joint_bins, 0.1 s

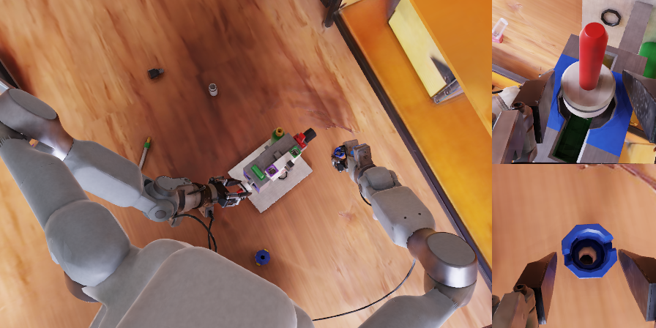R joints -1 63 -90 57 82 -9 -5, 562 -123 53, 36 35 -86, 69 -72 0, 48. L joints 6 -25 97 -122 98 19 26, 288 96 217, 52 -52 -68, 37 85 -37, 50. Camera 122 3 1427, 19 10 -98, 46 -89 0

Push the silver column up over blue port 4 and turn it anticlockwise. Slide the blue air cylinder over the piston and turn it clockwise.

128 128 128 128 128 128 128 121 128 128 128 128 128 128 128 125
